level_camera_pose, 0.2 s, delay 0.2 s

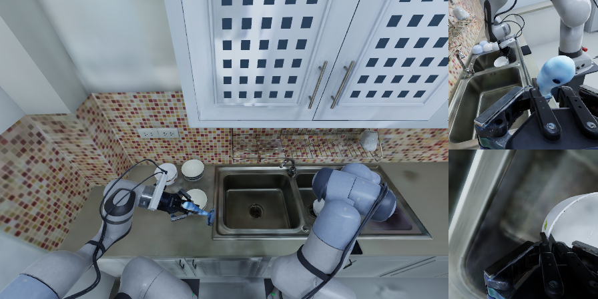R 642 1119 498, 1 100 1, -51 -1 86, 6. L -137 742 367, 93 36 -9, -16 16 -97, 25. Camera 1077, -2 72 69, 100 2 0
R660780375501600501449499586006 L466685342593536491484516403025

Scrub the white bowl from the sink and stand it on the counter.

R654765377506600501446502584000 L466685342593536491484516403000
